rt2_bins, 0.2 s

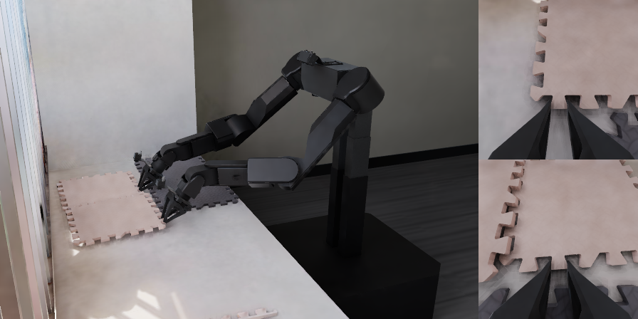R 786 -242 14, 68 -3 -74, -3 -100 1, 24. L 766 86 29, 65 3 -76, 4 -100 -1, 25. Base. Camera 1087 1617 801, -34 -88 -34, -93 36 0

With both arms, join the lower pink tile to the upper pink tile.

0 128 128 128 128 128 128 255 130 129 127 128 131 128 255 128 128 128
